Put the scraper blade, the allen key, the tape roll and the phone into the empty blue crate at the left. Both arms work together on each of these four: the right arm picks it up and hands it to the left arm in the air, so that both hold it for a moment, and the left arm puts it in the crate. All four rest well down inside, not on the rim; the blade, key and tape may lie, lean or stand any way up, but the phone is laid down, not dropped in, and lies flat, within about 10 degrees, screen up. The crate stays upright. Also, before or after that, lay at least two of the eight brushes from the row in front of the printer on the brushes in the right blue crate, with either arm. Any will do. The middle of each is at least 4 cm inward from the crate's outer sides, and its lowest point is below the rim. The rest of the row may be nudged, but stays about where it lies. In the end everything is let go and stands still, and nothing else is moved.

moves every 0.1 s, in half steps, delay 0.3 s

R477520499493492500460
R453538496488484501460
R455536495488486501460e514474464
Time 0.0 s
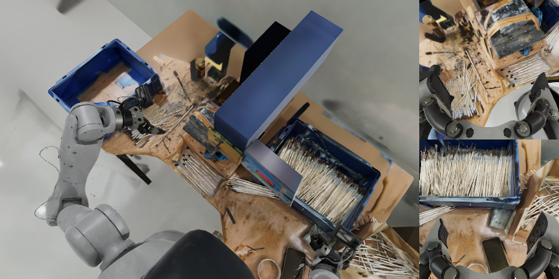C571 R596739253547558567582501442121e558748150 L457729352572559536540506409121e382739274

R455538495488486501460e523464462
R451544492484482499460
R448544492484482501468
R445544494484482501484e518474483
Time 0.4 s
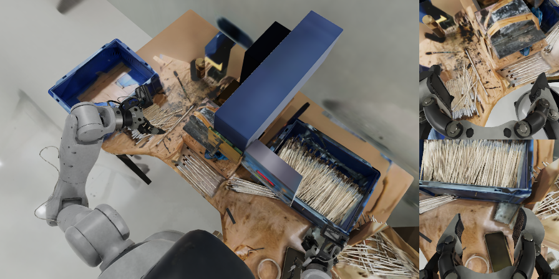C571 R589745253540562567586498450070e559746145 L457729352572559536540506409121e382739274

R442546496484482501494e523470484
R449542496484482499500
R448540502486480500500
R443542502484478501500
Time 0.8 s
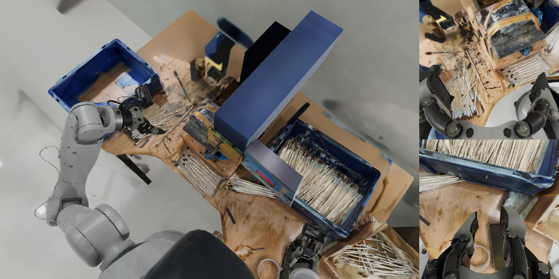C571 R579753252532569565592495460031e561742141 L457729352572559536540506409121e382739274

R447536505486482500500e524484517
R449536511486480500500e531484527
R447538512483478500500
R455532512484482501500
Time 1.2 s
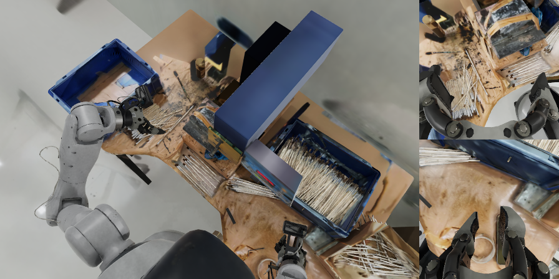C571 R566763252522577560597491476030e564740143 L457729352572559536540506409121e382739274

R450528520486480500500e521498549
R445532523483476500500e525494558
R458526517486482500500
R457524522487480502500
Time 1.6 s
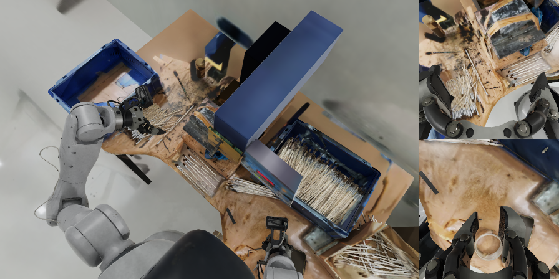C571 R557769253514583554599490489030e567740148 L457729352572559536540506409121e382739274

R448530526481476501500e514496570
R457522525487482502500e520484561
R460518527487482499500
R452526528483478500500
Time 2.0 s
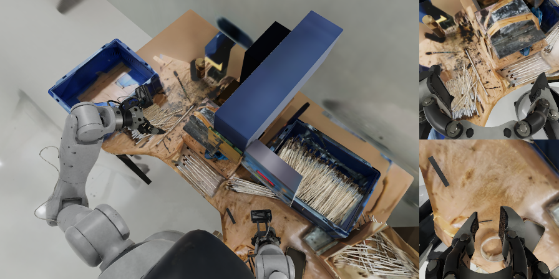C571 R546777257505590544599491508030e570740160 L457729352572559536540506409121e382739274

R458518524487480499500
R464518525487482499500e511474565
R461522524486480500500e506474569
R465518527487482499500
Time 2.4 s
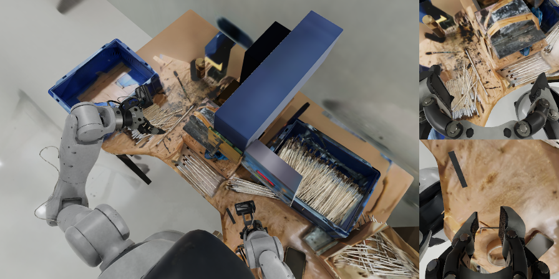C571 R537782261499594535598493521030e572738173 L457729352572559536540506409121e382739274

R480510516494490499500
R480508514494492499500
R479512512493490500500e507468542
R479510512493490500500e511460544
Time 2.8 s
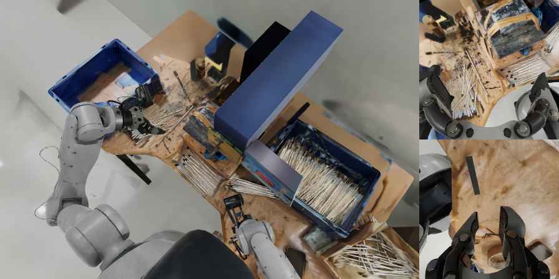C571 R529786266495597525594496534030e573734186 L457729352572559536540506409121e382739274

R494506512495492496500
R491504511496494498500
R488504508496496501500
R490506507496496501500e508466526
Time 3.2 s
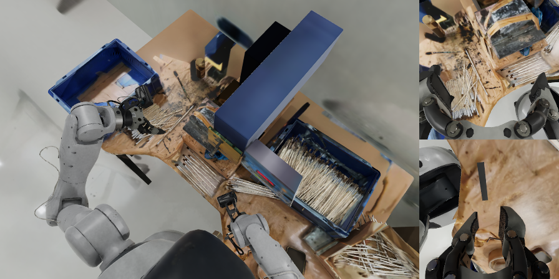C571 R525788268493598519591499540030e574730192 L457729352572559536540506409121e382739274

R492506506497494499500e510456529
R500502507498494497500
R497502507
R498502504e503480515
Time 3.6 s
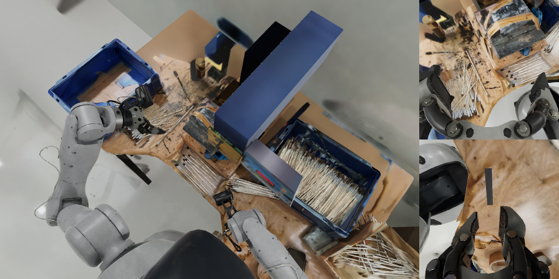C571 R522790269491598516590501544030e573727197 L457729352572559536540506409121e382739274

Re505480511
R506498501
hold
hold
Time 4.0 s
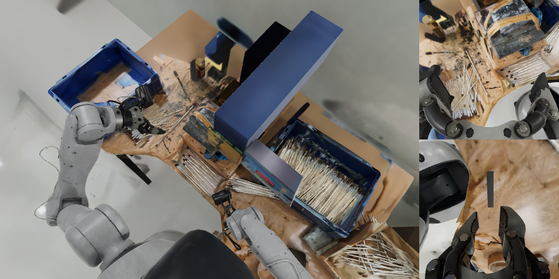C571 R521790270491598515589501545030e574723199 L457729352572559536540506409121e382739274

hold
R499520503
R497542502
R496550498e495500511
R498544497e496494512
R504528499
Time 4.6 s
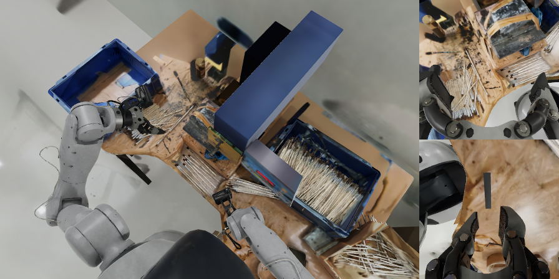C571 R522792270492598516589500545030e574722200 L457729352572559536540506409121e382739274

R503520501
R500512500
R499510498e500488510
R499508498e501484512
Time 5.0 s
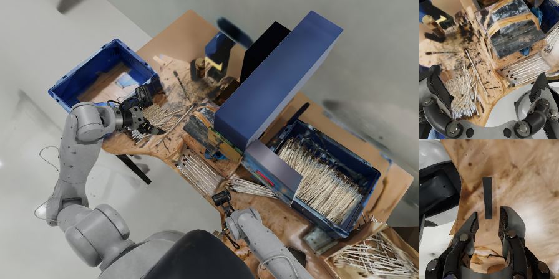C571 R522800270492599515589500545030e574722201 L457729352572559536540506409121e382739274

R504504502
R503504501499500498470
R503504501499502498470
R502500499499500498483
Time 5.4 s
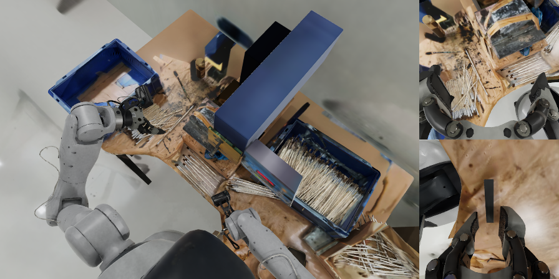C571 R521802270491598515589501546030e574721202 L457729352572559536540506409121e382739274

R500500500500500500491
R500482500500500500491
R500464500500500500491
R502438503e515458507
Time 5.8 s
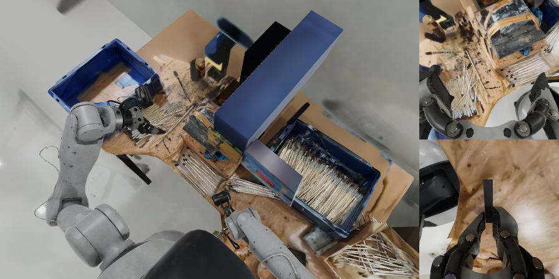C571 R521802270492599515589500545010e574720203 L457729352572559536540506409121e382739274

R502424503e516446509
R506450505
R503482505
hold
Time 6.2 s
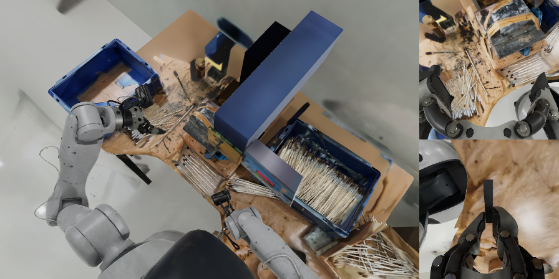C571 R521793269491599514589501545010e575716203 L457729352572559536540506409121e382739274

hold
R487496516511492502491 L506516484507512495460
R473494535522482504491 L512534468512522492460
R466494538527476503491 L512546460510524490460e485502450
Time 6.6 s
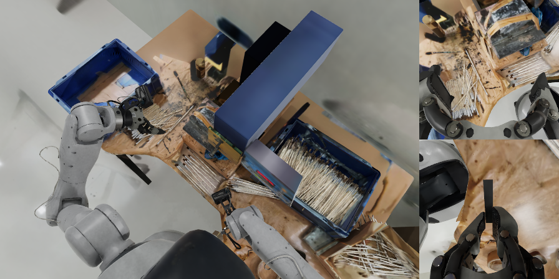C571 R521789270492599515589500546010e576712204 L457729352572559536540506409121e382740273

R464494537527476503491 L513546459510526490460e482496452
R463496535526476506491 L509552457510526493460
R466496535526476506491 L512548460512524492474
R465498534525478505491 L513544462512524489489
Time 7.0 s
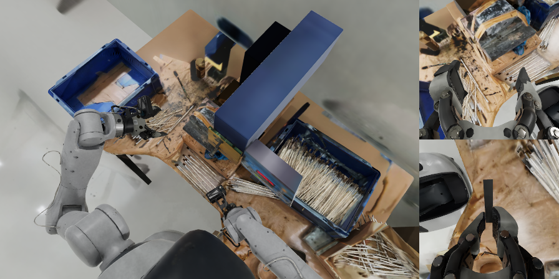C571 R517787277487595530583494556010e576713203 L459735345581551529526513404070e381741267

R465498534525478505491 L509556453511530495500e398372500
R463498535525476505491 L510564444514534495500e424386513
R466498535525476505491 L512568436514538493500e452418518
R466498535525476505491 L512570433514540493500e476454519
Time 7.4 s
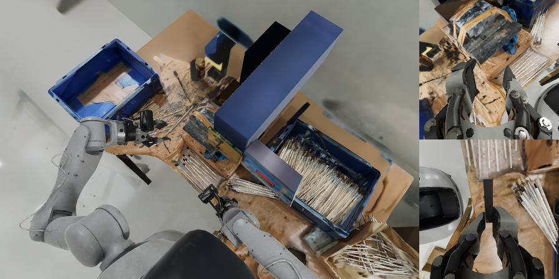C571 R511785285479588544574485566010e576714203 L461741340588543522514520403037e375736261

R466498535525478505491 L513568435514538493500e492480520
R464498537525478505491e488524504 L513560445513534491500
R464498537525476505491e486526505 L512550453512528492500
R466498538523478506491 L514544461512526492500e497466548
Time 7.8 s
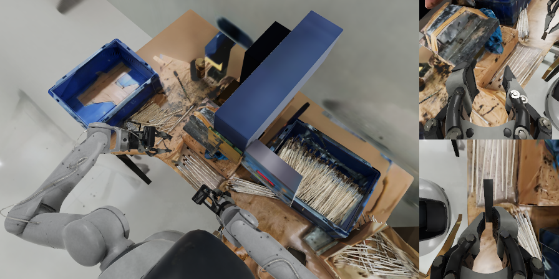C571 R503783294466575557561472574010e575716203 L464752330593536505492532406036e366722265

R467496540525478505491 L518544459512528492500e496458561
R463498538525476505491 L516554450511530495500
R464500537525478505491 L520552452513528494500
R480504521514488503491 L532542458510522493500
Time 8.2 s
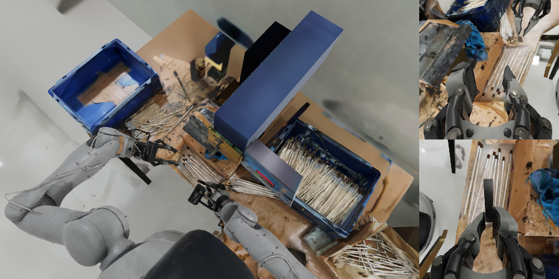C571 R496781302453561563549459577010e573720204 L466762321595529488476544413036e366719271

R492508503 L537534465507516495500
R496506498 L534526472507514495500
R498504497 L520514484505508497500
R498504497 L520508491
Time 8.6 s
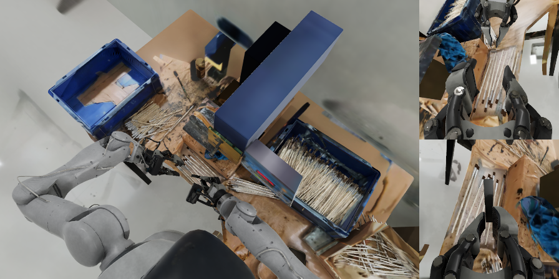C571 R491781308444551565542449575010e570722207 L471772312593527474463552423036e369719280

R498504497 L523506491
R499504498 L523504491
R499504498 L519504492
R499504498 L515504494
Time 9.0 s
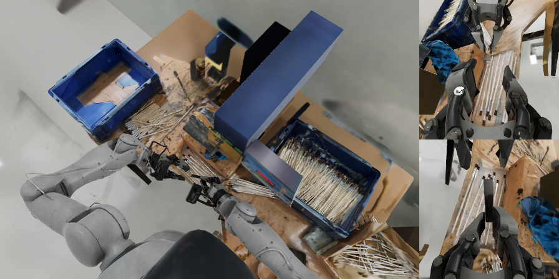C571 R491781308444551565541449575010e570722207 L476775309592526470461554426036e372722282

R499504498 L513502494
L511502495
L511502495
L512502496
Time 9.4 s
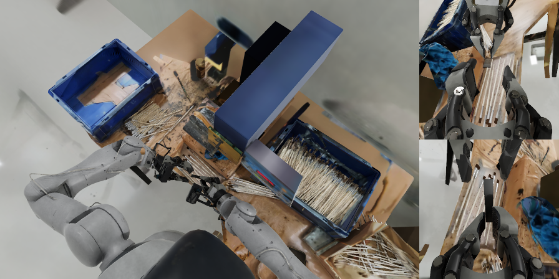C571 R491781308444551565541449576010e570722207 L479776308592526470461555426036e373724282

L511502495
L506500498500500500464
L502500499500500500464e500496507
L502500499500500500477
